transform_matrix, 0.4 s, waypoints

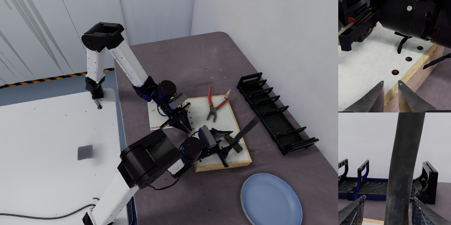R 514 -127 105, 99 13 8, 13 -99 -1, 40. L 368 -41 74, 49 -79 -37, -85 -52 0, 12. Camera 209 -374 719, 13 55 -82, 97 -23 0
right matrix: -0.080 0.129 0.988 0.514 -0.020 -0.992 0.128 -0.127 0.997 -0.009 0.082 0.105; gripper: 0.040
left matrix: 0.198 -0.852 0.485 0.368 -0.314 -0.524 -0.792 -0.041 0.928 0.004 -0.372 0.074; gripper: 0.012

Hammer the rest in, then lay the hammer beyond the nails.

right matrix: -0.127 0.100 0.987 0.515 -0.033 -0.995 0.097 -0.134 0.991 -0.021 0.130 0.118
left matrix: 0.198 -0.852 0.485 0.368 -0.316 -0.524 -0.791 -0.042 0.928 0.004 -0.373 0.074
